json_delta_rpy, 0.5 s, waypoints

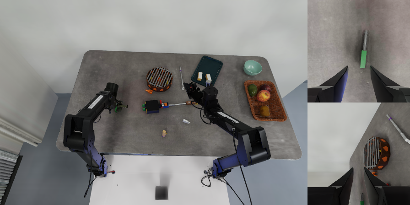R 429 -139 191, 81 51 -28, -9 -36 -93, 18. L 354 273 63, 31 8 -95, -11 -99 -12, 37. Camera -126 47 979, 49 -1 -87, 1 -100 2

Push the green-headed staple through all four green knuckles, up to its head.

{"right": {"position": {"x": 0.0, "y": 0.0, "z": 0.3}}, "left": {"position": {"x": -5.8, "y": -2.6, "z": -18.9}, "rotation": {"roll": -6.2, "pitch": 3.8, "yaw": -5.8}, "grip": 0.42}}
